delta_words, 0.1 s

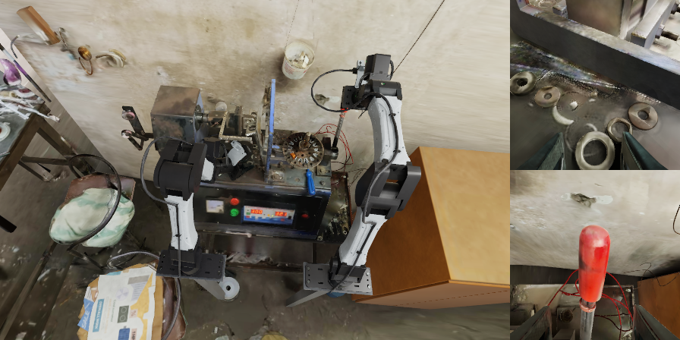R 332 695 646, 5 78 62, 100 0 -8, 54. L -8 929 541, 77 49 41, 47 -1 -88, 38. Camera 1266, 2 88 48, 100 -2 0

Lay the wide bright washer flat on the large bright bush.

R open 2 L close 8
